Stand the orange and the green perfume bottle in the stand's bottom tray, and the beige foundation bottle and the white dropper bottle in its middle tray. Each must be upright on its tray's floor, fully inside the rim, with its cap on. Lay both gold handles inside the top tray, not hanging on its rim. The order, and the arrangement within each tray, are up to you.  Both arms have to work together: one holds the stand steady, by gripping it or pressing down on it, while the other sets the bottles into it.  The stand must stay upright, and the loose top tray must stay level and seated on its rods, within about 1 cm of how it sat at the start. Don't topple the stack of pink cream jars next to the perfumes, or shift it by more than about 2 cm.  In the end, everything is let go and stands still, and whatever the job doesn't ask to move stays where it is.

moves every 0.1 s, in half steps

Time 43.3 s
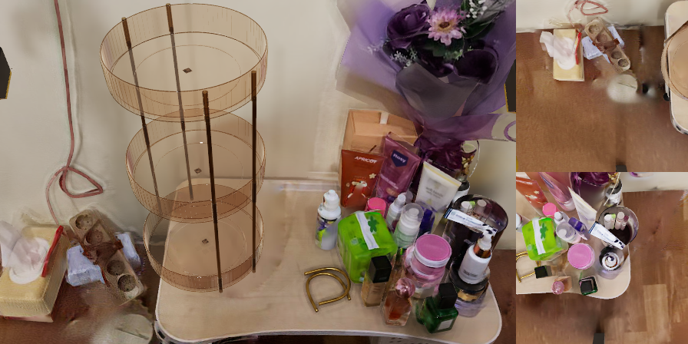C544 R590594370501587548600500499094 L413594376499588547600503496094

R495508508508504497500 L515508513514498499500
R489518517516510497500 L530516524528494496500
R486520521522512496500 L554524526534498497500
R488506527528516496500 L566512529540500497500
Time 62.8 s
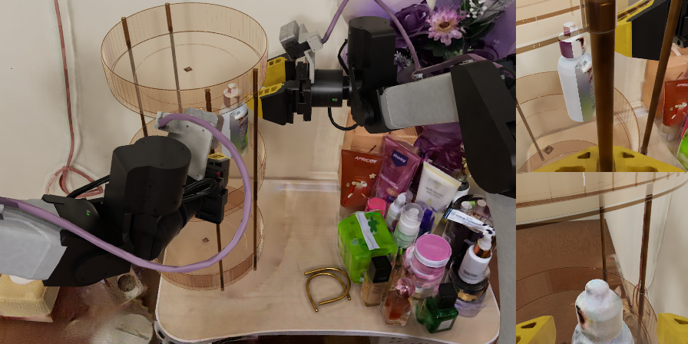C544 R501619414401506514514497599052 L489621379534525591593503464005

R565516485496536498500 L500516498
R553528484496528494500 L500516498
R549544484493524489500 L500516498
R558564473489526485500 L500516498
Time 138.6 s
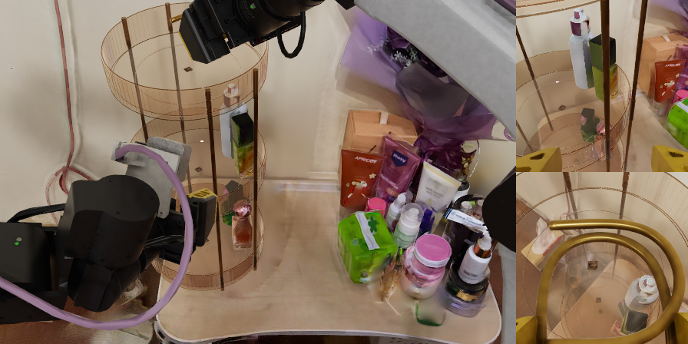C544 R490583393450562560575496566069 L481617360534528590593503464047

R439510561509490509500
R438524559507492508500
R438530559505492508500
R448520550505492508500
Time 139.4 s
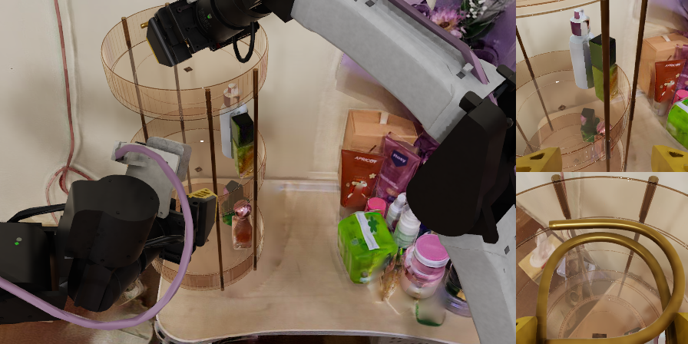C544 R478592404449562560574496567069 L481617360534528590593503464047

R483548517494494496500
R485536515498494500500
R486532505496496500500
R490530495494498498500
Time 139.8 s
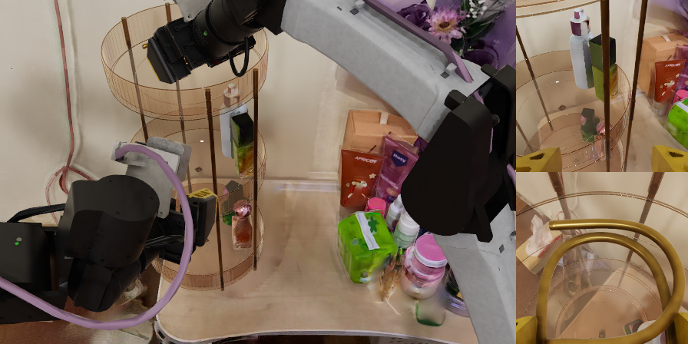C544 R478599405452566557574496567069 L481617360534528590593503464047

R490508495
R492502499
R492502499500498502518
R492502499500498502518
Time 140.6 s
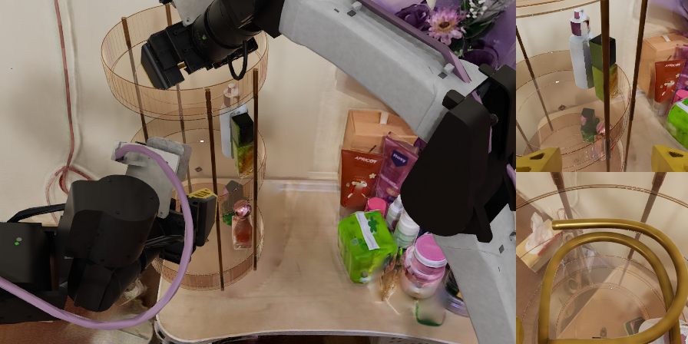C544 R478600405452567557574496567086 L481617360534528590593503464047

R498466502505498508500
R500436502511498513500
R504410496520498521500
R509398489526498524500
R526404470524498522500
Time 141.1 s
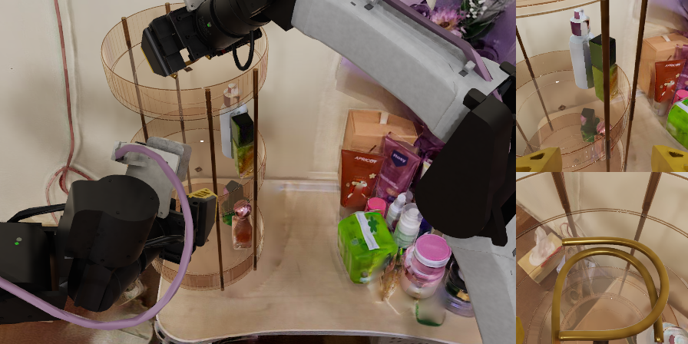C544 R479592403449561561575496567086 L481617360534528590593503464047

R535408457522496520500
R535424455517496517500
R536448451511496511500
R540472447504498506500
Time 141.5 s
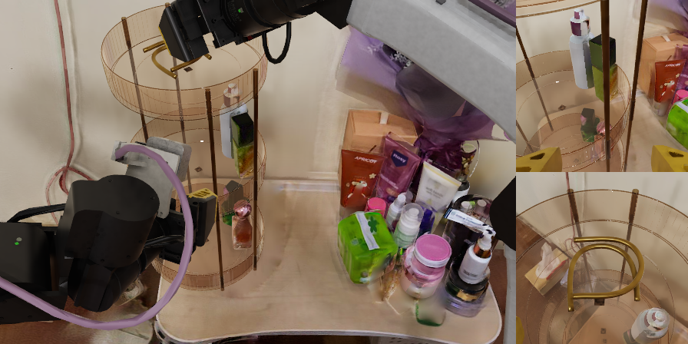C544 R487582395445553564575496566086 L481617360534528590593503464047

R546490440498498500500
R531492457
R532492453498498498500
R538498449
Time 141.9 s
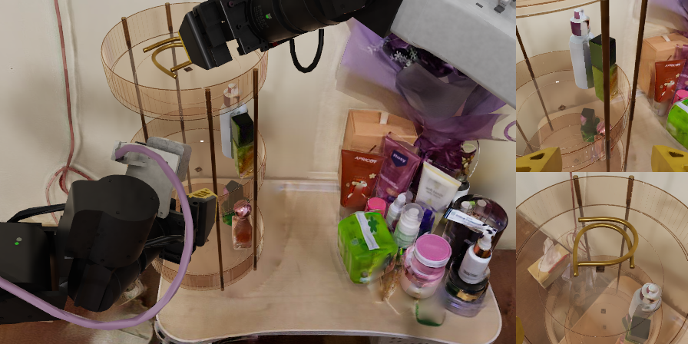C544 R494579386445553565574496567086 L481617360534528590593503464047

R544508442494498494500
R536502453494498496500
R529498464
R524506468494500496500
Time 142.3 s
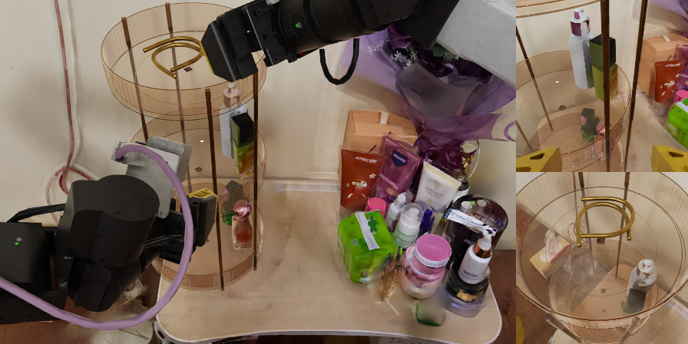C544 R500577379445554564574496567086 L481617360534528590593503464047

R520512470494498494500
R516510473494498496500
R516508479
R513508481
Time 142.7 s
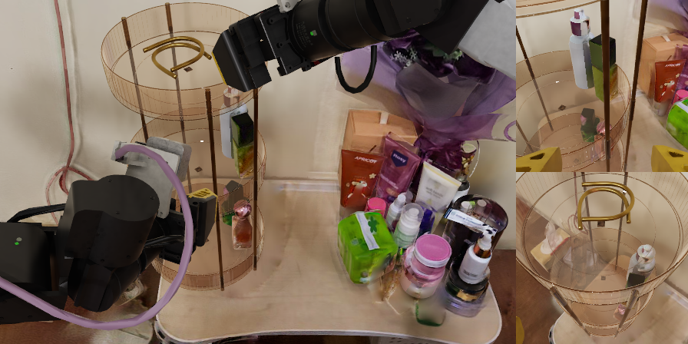C544 R503578375446556563574496567086 L481617360534528590593503464047

R511506483
R509506483
R509506483496498496500
R507506485
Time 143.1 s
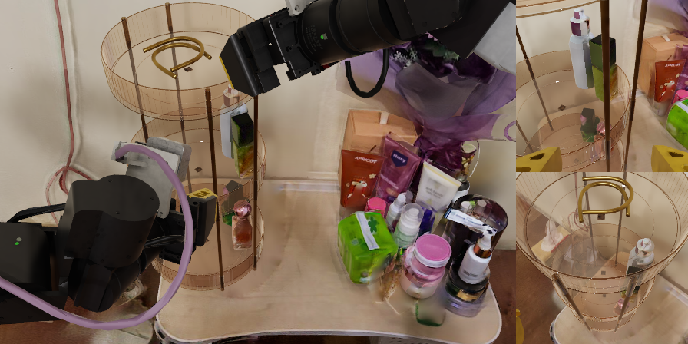C544 R505578373446556563574496567086 L481617360534528590593503464047

R503508492
R502506496
R500504496
hold
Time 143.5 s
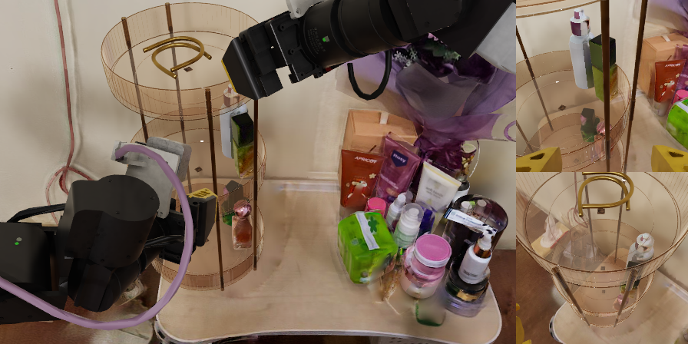C544 R506578372447557562574496567086 L481617360534528590593503464047

hold
R498502498
R498504498
R498504498
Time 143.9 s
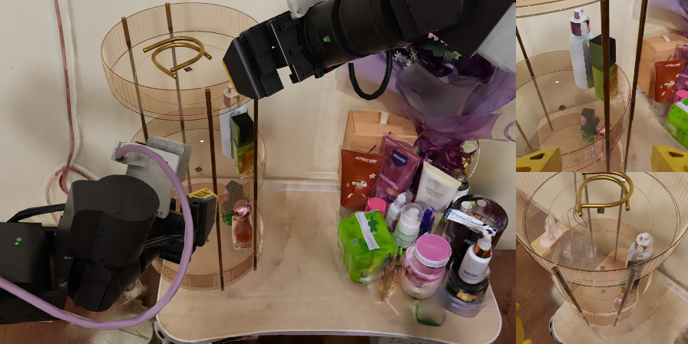C544 R506578372447557562574496567086 L481617360534528590593503464047

R498502498
R498502498
R498502498
hold
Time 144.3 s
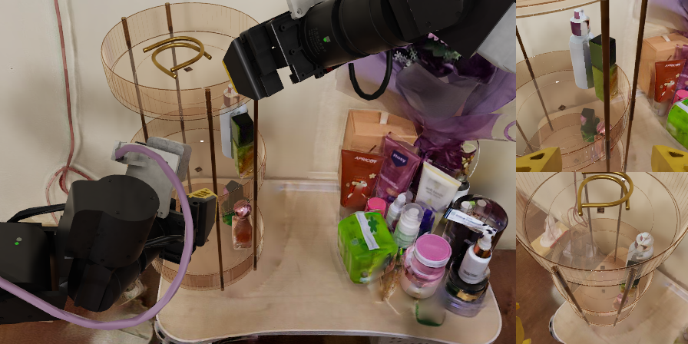C544 R506578372447558562574496567086 L481617360534528590593503464047

R496502498
hold
hold
hold
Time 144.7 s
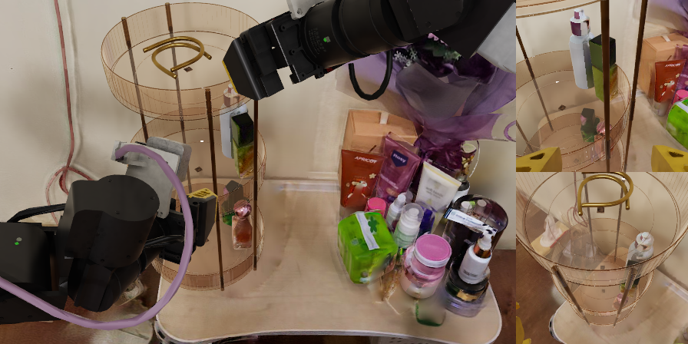C544 R506578372447558562574496567086 L481617360534528590593503464047

hold
hold
hold
hold
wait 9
done
